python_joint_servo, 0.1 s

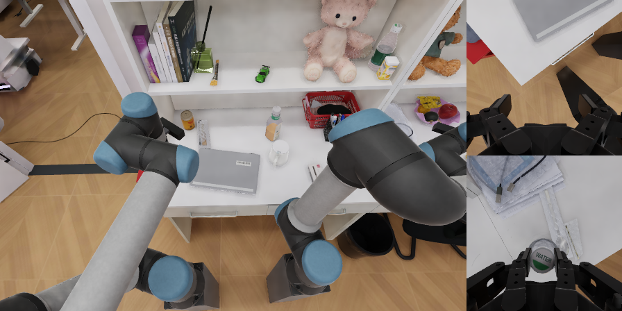R joints -254 -79 111 -137 -78 -38, 336 -726 179, 28 -19 -94, -57 -82 0, 29. L joints -203 -117 117 -88 -89 18, 321 237 301, -3 3 -100, -66 -75 0, 85. Camera -105 31 993, 55 -3 -84, -9 -100 -2
right.servo_j([-4.436, -1.379, 1.933, -2.390, -1.355, -0.655])
right.gripper.move(0.029)
left.servo_j([-3.546, -2.042, 2.044, -1.539, -1.558, 0.322])
left.gripper.move(0.085)

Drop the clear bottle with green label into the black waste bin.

right.servo_j([-4.505, -1.445, 1.954, -2.349, -1.316, -0.730])
right.gripper.move(0.000)
